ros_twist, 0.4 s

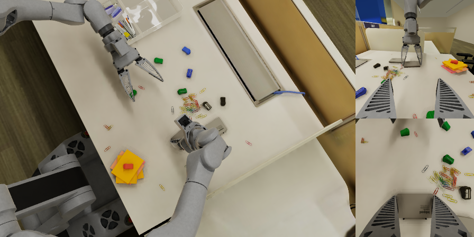R 513 -75 18, -8 37 -93, 97 23 1, 95. L 471 124 77, 13 -92 -37, -99 -14 0, 119. Camera 364 -300 1330, 12 21 -97, 88 -48 0

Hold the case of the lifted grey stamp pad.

right_twist: {linear: {x: -0.002, y: 0.007, z: 0.066}, angular: {x: 0.00, y: 0.00, z: 0.01}}
right_gripper: {position: 0.085}
left_twist: {linear: {x: 0.000, y: 0.000, z: 0.000}, angular: {x: 0.00, y: 0.00, z: 0.00}}
left_gripper: {position: 0.120}
